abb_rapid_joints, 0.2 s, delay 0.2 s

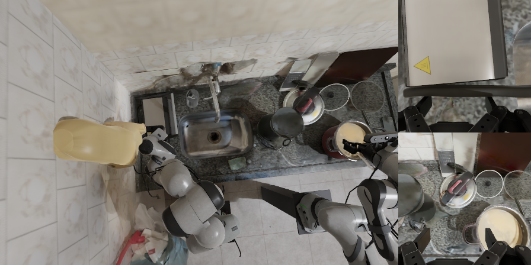R joints -5 -65 -6 -160 -3 125 -8, 348 -362 416, 49 -3 -87, -1 -100 3, 88. L joints 16 19 11 -136 -27 162 54, 478 566 63, 18 0 -98, -5 -100 0, 88. Camera 311 334 1440, 14 -1 -99, -11 -99 0
T_ROB_R: MoveAbsJ [-4.8,-64.5,-5.8,-160.4,-3.2,125.1,-8.5], vmax, fine, tool0;
T_ROB_R: g_MoveTo 88.4;
T_ROB_L: MoveAbsJ [16.3,19.0,10.9,-135.6,-27.3,161.5,54.1], vmax, fine, tool0;
T_ROB_L: g_MoveTo 88.1;

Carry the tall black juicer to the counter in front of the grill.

T_ROB_L: MoveAbsJ [18.7,16.5,9.3,-140.4,-32.3,164.5,60.0], vmax, fine, tool0;
T_ROB_L: g_MoveTo 87.9;
